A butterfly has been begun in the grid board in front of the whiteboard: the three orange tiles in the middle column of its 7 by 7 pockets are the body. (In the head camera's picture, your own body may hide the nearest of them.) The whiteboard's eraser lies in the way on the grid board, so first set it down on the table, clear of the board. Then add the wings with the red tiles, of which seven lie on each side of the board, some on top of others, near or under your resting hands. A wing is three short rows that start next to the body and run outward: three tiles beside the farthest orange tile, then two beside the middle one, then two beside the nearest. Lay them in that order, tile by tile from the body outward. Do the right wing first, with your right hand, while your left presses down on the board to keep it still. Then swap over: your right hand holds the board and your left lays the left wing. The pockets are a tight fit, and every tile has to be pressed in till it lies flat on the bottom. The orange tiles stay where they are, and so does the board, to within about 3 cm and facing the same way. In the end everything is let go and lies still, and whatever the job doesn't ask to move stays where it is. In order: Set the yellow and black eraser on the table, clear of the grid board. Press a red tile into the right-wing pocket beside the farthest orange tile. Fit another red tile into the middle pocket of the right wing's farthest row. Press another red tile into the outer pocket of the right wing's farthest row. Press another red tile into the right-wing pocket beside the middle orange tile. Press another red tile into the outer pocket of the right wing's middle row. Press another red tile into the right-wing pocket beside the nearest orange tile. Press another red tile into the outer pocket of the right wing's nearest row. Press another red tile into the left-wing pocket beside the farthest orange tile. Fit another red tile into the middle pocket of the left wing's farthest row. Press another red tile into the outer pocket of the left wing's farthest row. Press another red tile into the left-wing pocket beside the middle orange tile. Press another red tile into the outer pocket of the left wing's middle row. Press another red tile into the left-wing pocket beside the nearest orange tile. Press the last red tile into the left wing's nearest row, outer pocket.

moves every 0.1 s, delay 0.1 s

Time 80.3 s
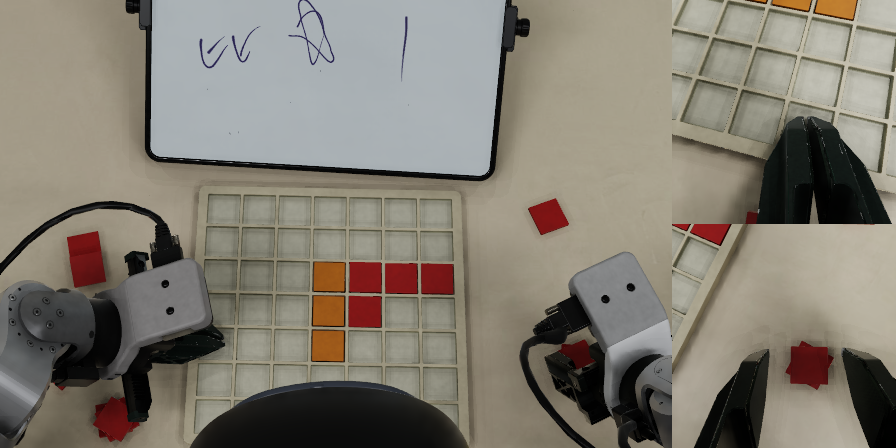C567 R551713313475581552592502540044e574675254 L481715315568571517524501403002e433677266

R505506496e504494494 L500503497
R501505495 L500503497
R499507494 L500503497
R500507493 L500503497
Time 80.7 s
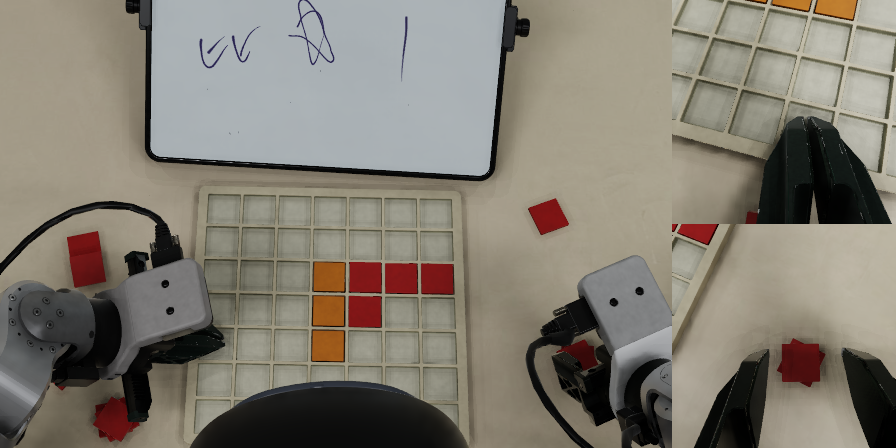C567 R552713314477581555593501538044e575674253 L481715315568571517524501403002e433677266

R500507493 L500503497
R500504495 L500503497
R499502498 L500503497
R500502498 L500503497
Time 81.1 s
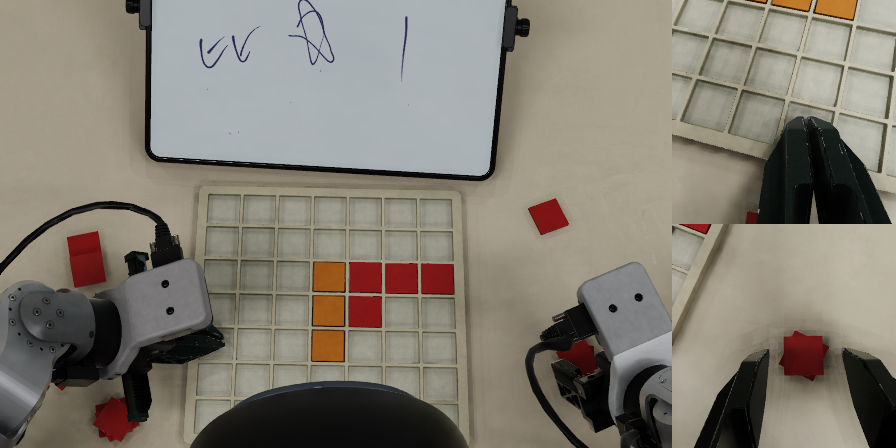C567 R552714313477582553593502537044e575674252 L481715315568571517524501403002e433677266

R500501498 L500503497
L500503497
L500503497
L500503497
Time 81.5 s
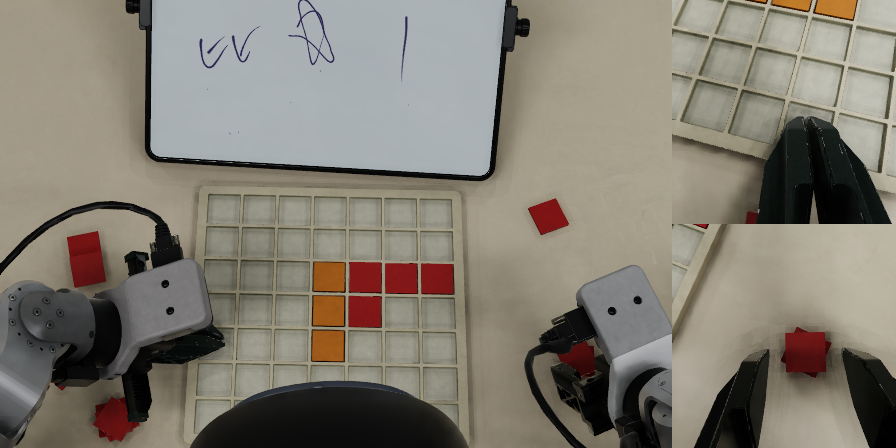C567 R552715312477582553593502537043e575674252 L481715315568571517524501403002e433677266

R500502500500500500495 L500503497
R501505499500500500495 L500503497
R501505499500500499494 L500503497
R502504500 L500503497
R501502501500500499495 L500503497
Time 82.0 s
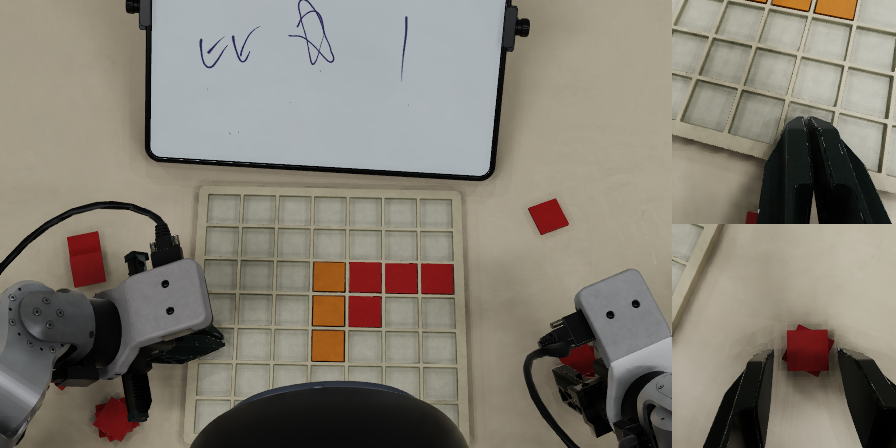C567 R552716312477582552593502538037e575674251 L481715315568571517524501403002e433677266

L500503497
L500503497
L500503497
L500503497
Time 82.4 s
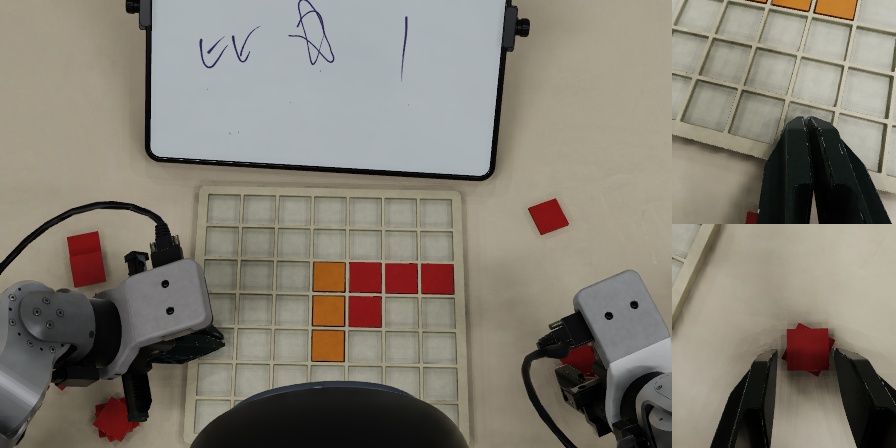C567 R552716312477582552593502538034e575674251 L481715315568571517524501403002e433677266

L500503497
R500500500501500500480 L500503497
R500500500500500500480 L500503497
R500500500500500501489 L500503497
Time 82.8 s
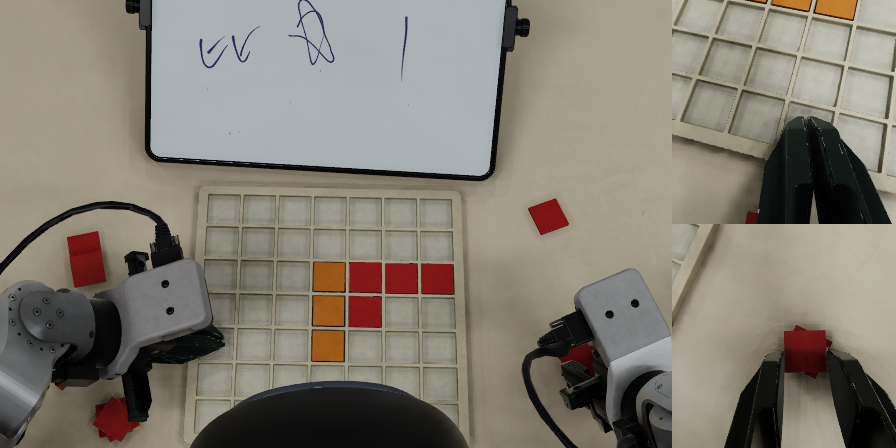C567 R553716312478582553593501537024e575674251 L481715315568571517524501403002e433677266

R500500499500500501490 L500503497
R500500499500500500490 L500503497
L500503497
R501497499 L500503497
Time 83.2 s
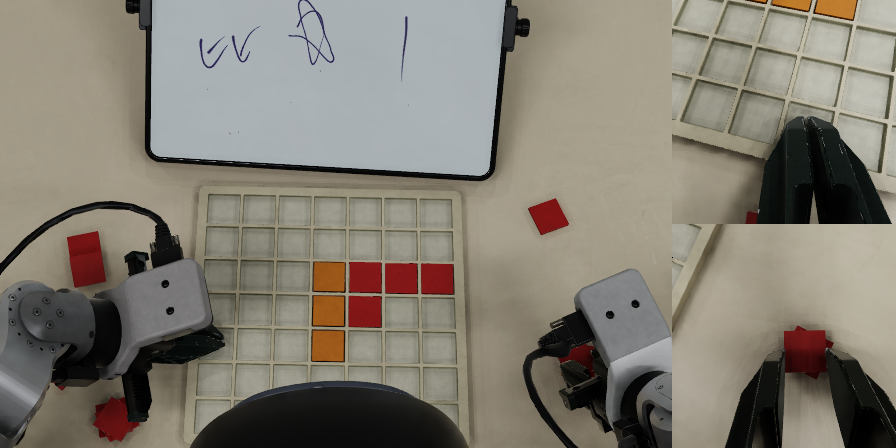C567 R552716312477582553593502538024e575674251 L481715315568571517524501403002e433677266

R500493499 L500503497
R496488502499497500490 L500503497
R492485503499493501490e508486512 L500503497
R486488504497487501490e511480517 L500503497
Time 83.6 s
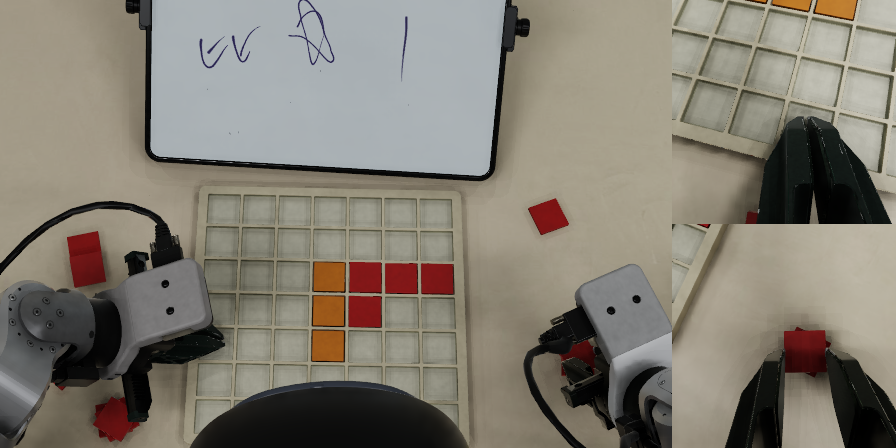C567 R552712313476582552591501541024e576672254 L481715315568571517524501403002e433677266

R479493504495482502490 L500503497
R474498505494480502490 L500503497
R476502503494480501490 L500503497
R479504503494480499490 L500503497
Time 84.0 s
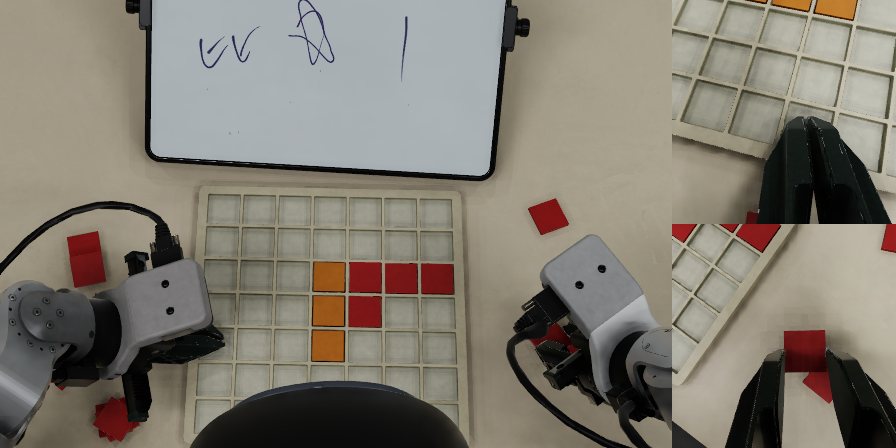C567 R543709315463584539577504564025e577666264 L481715315568571517524501403002e433677266

R480504504494479499490 L500503497
R481505504494479498490 L500503497
R482506504494480497490 L500503497
R481506504494480497490 L500503497
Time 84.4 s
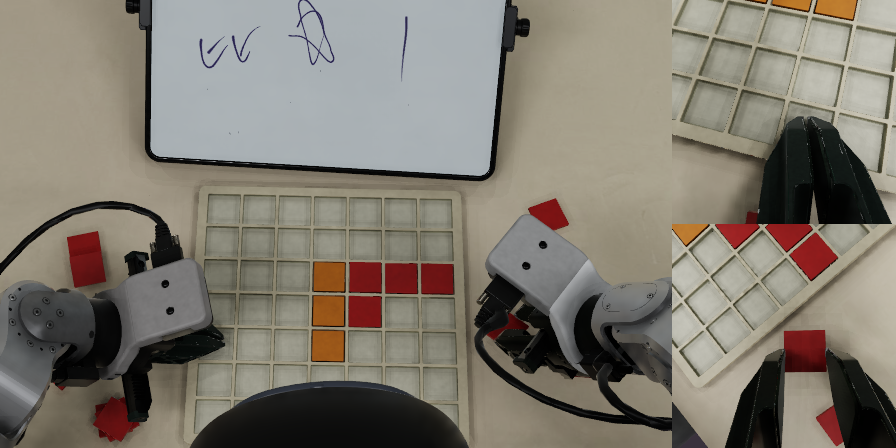C567 R534709318456587523557507582025e575662274 L481715315568571517524501403002e433677266

R481505504494480497490 L500503497
R481506504495479496490 L500503497
R482506505495479496490 L500503497
R482506505496479496490 L500503497
